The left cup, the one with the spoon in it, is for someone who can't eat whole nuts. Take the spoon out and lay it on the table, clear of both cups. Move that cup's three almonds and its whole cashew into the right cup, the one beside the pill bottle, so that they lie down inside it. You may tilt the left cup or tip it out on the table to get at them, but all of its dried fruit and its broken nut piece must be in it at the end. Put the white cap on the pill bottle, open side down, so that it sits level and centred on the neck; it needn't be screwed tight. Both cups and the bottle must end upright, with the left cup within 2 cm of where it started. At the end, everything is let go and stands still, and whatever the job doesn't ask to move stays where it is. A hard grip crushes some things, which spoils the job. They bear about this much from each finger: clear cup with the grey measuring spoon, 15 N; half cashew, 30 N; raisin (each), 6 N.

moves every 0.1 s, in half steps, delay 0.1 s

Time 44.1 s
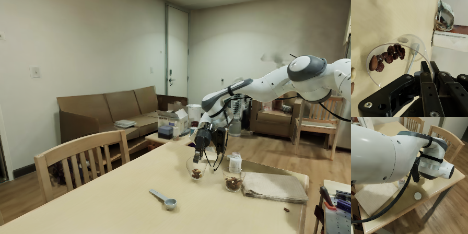C513 R520597448469533411497406466007e627515450

R500498496
R499496497
R499496497
R499496497
R497496496
R497496496
R497496496
R497496496
R497496496
R499496497
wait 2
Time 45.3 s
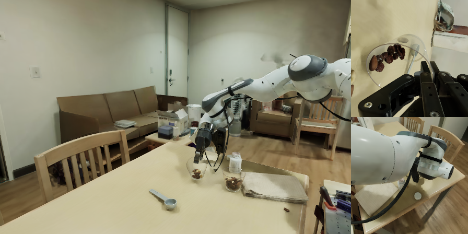C513 R521597447469533411497406466007e628514450

hold
hold
hold
hold
hold
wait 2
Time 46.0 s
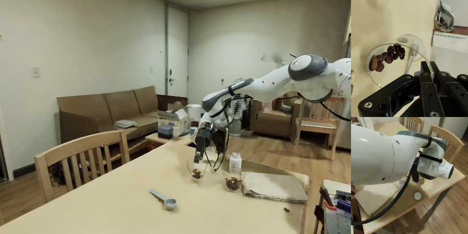C513 R521596447470533411497406466007e628515451

R499498511483500503500
R499494520470500503500
R498492521467500503500
R493496523468502502500
R486498518470504501500
R484496505485502499500
R482496495496502498500
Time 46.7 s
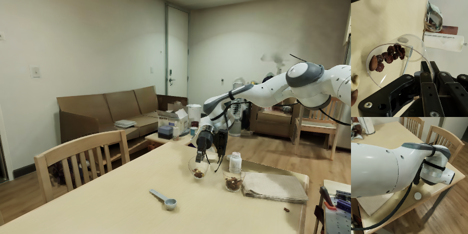C513 R523597449470523408499403476007e628521452

R484492487505500498500
R484494483513500497500
R489498481517500497500
R496500482513500496500
R501500485511498496500
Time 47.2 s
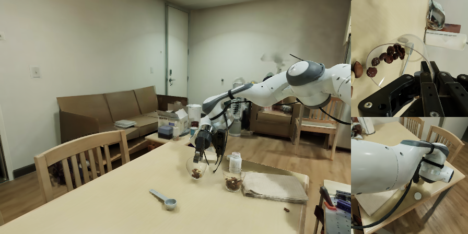C513 R520596447469527409499404472007e628519452

R505502491505498498500
R504504496
R505506498
R504508500
R504506500
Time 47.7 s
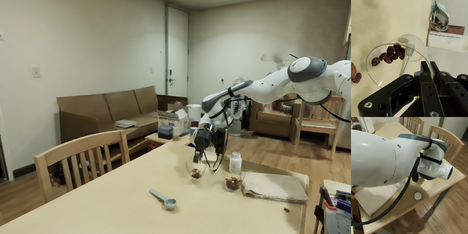C513 R520596446469529409499405470007e628516451

R505506503
R505506503
R505506503
R505506503
R504506502
R504504502
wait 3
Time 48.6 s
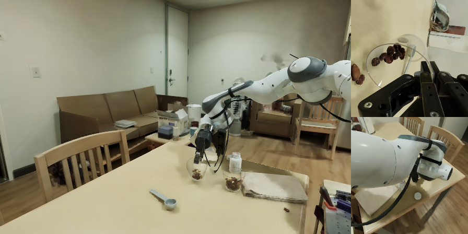C513 R521597446469529409498405470007e628515451

R498498490510500498500
R497496480521500497500
R496492464535500498500
R499486453545500496500
R506476445552498495500
R510470440556498495500
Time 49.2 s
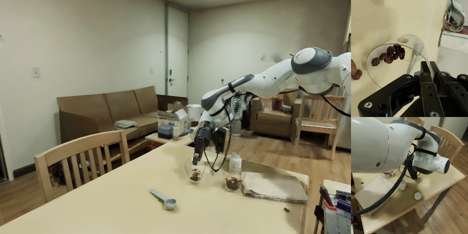C513 R518597442468543416498411455007e628505447

R515472440557500493500
R515478440558504491500
R514486442557508493500
R508490444555512492500
R501492445554514491500
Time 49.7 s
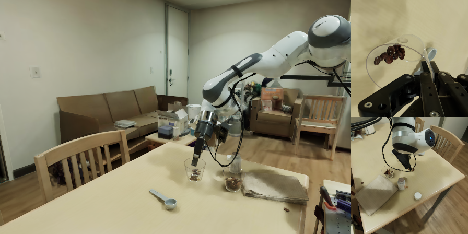C513 R518594432468573440495435424007e628481431

R495492444552518490500
R487494446552518490500
R482494446552520490500
R481496450551518488500
R480498456551518488500
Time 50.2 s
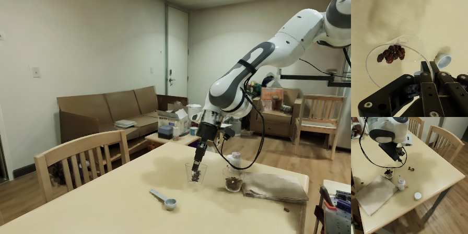C513 R517596425468589467485461409007e625468415

R478500460551518488500
R475502461551518488500
R473508460548518489500
R472512459548518489500
R472520461546518490500
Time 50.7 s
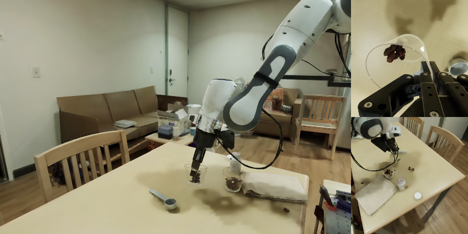C513 R515598420475597503475496403007e617463397

R475526465544518489500
R475528474535516489500
R476528486528514489500
R475532496518510491500
R476540503513506493500
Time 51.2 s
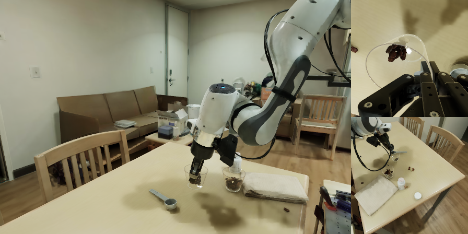C513 R514599415481594527468519407007e612463387

R478546504507504495500
R479548501505504494500
R479548498503502495500
R477546493
R475542492
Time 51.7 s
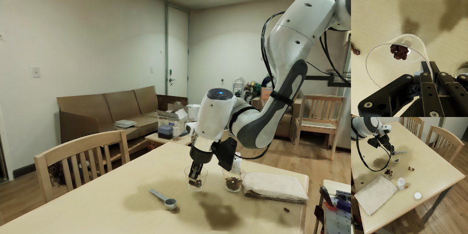C513 R514603416483594529466522409007e609464387

R475536492
R474532489
R474528489
R474526489
R476526490
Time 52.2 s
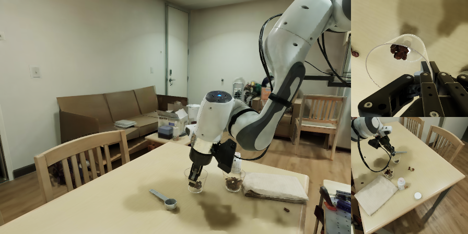C513 R514604416483594530466523409007e608465387

R476526490
R476528490
R476528490
R476528490
R476528490
R476528490
R480526490
R486522493
R493514496
R497504501
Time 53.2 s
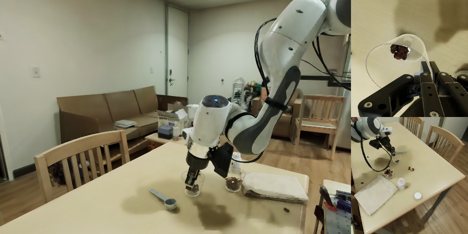C513 R511607415483594530466523409007e605467387

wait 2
R504500500
R506500501
R506500501
R506500501
R506500501
R506500501
R504500500
R504500500
hold
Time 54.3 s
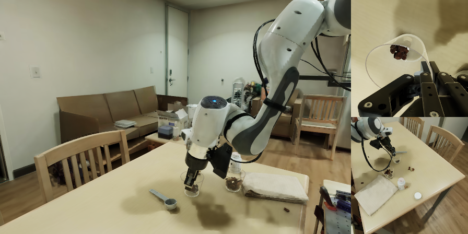C513 R511607415484594530466523409007e604468387

hold
R501500498500500500513
R501500498500500500513
R501500498500500500510
hold
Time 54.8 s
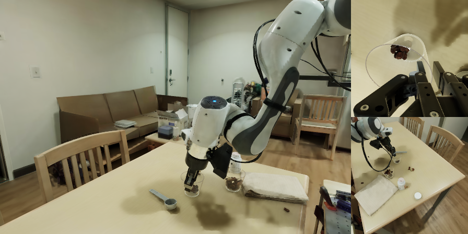C513 R511608415484594530466524409019e604468387

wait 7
R506474492
R511448483
R518418491498504499509
R527396500495506497509
R533414532488508496506
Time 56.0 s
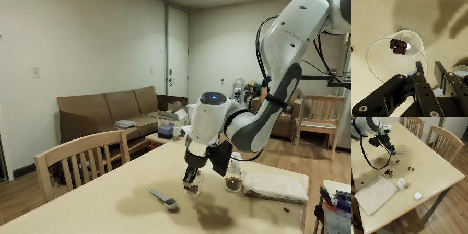C513 R510602414484594531465524409025e607466387

R538440562483508494500
R538470584481508493500
R529492562485506495500
R520498562483506494500
R511498562482506495500
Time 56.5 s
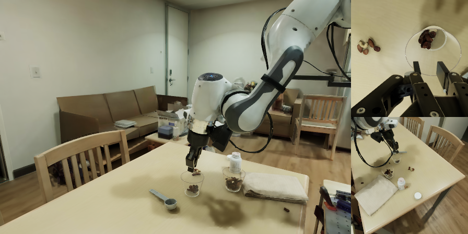C513 R515593426489596525459519411029e614462388

R505496574479508494500
R499498560484506496500
R496502565484506496500
R495504567482506495500
R496504579478508495500
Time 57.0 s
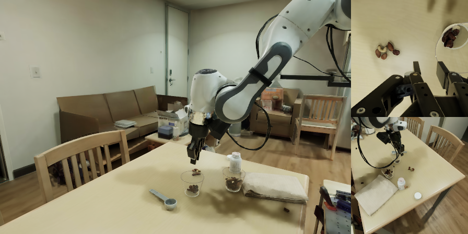C513 R518592439494598518454513412029e614463393

R493504563481506497500
R492504565483506498500
R491506558483504498500
R489504553483504498500
R487504552485504499500
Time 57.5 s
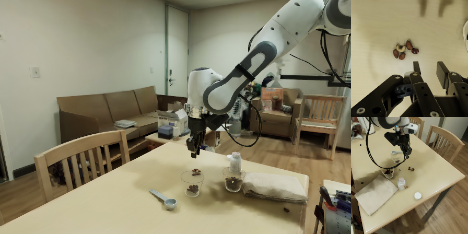C513 R520592451498599510449508414029e612466399

R487504543487504500500
R486504536487502500500
R488504528488500501500
R488504523487500503500
R489502521489500504500
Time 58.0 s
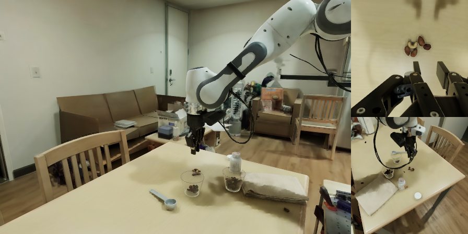C513 R521592460501600505446505416029e610469403

R490502520490500502500
R490502520490500502500
R489502517490500502500
R487504512492500503500
R487504507494498504500
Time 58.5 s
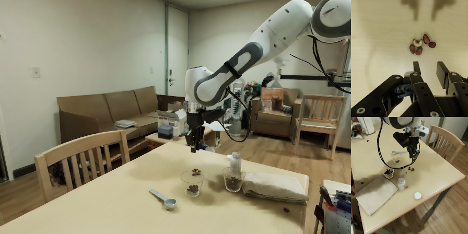C513 R521592463502600503445503417029e609470405

R487504503494498504500
R488504501494498504500
R490502502494498504500
R490502502494498504500
R491502500493498505500
R491502500493498505500
R491502500494498504500
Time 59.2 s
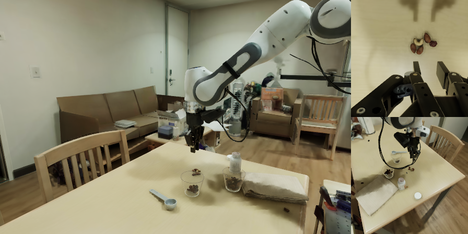C513 R521592463502600502444503417029e609471405

R490502502496496504500
R490502502496496504500
R490502502496496504500
R490502502496498504500
R490502502496498504500
R490502502496498504500
R492502503
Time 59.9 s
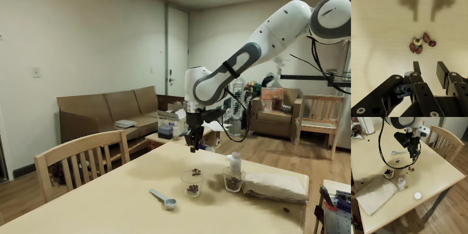C513 R520592463502600502445502417029e609471406

R492502503
R494502504
R492504503
R494504504
R495504502
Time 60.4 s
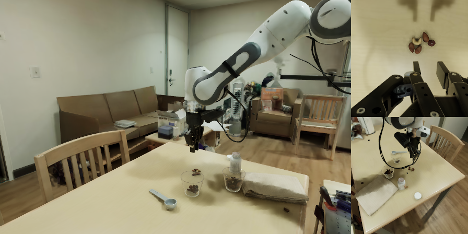C513 R520592463501600501445501416029e609471406

R495502502
R495502502
R495500502
R495500502
R496502500499490502500
R495504497499480502500
R494506495499466502500
R495510493499456502500
R495510493499450502500
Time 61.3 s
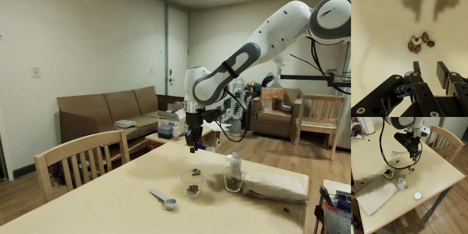C513 R520592462501600500454501411029e609471406

R496512494499448502500
R498512495499446502500
R500512496502444501500
R500512496502444501500
R500512496504444502500
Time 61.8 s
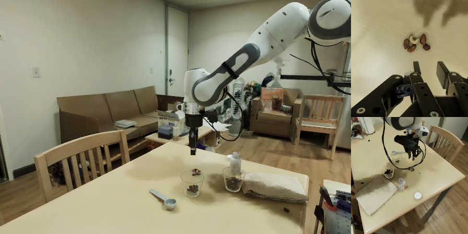C513 R519594460501600498485498401029e609472407

R500512496504444502500
R502512496504444502500
R503512495504444502500
R503512495504444502500
R503514495504442502500
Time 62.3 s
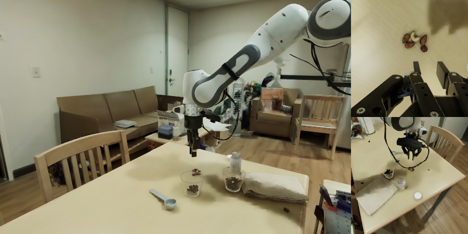C513 R518595459501600498519498402029e609472408

R503514495505442503500
R504514493504442504500
R502514492504444504500
R501514494504444504500
R501512494504446504500
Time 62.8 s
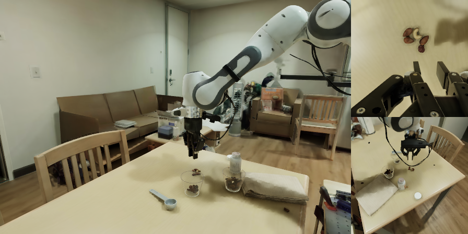C513 R518596457502600498552497414029e609473409

R502512496504452504500
R502510496504460504500
R502510501504474504500
R502508501504484504500
R501506503504490504500
